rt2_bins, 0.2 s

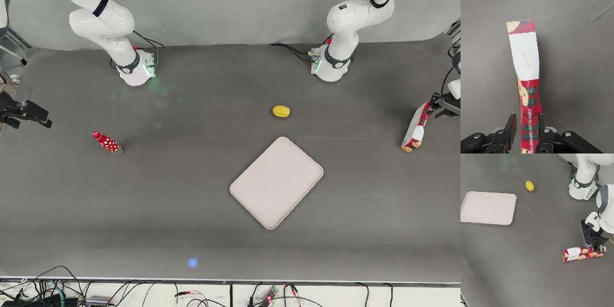R 337 352 136, 0 0 -100, -57 -82 0, 30. Camera 835 -485 1045, -33 -4 -94, -1 100 -4

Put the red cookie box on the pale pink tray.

0 132 124 123 128 128 134 53
